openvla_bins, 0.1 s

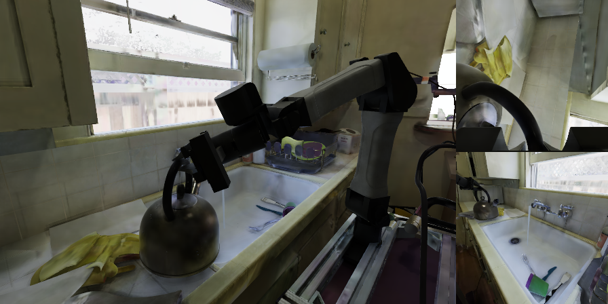R -107 25 498, -90 37 22, -41 -90 -16, 18. Camera 408, 0 -97 -25

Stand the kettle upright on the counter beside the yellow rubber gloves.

128 128 128 128 128 128 0
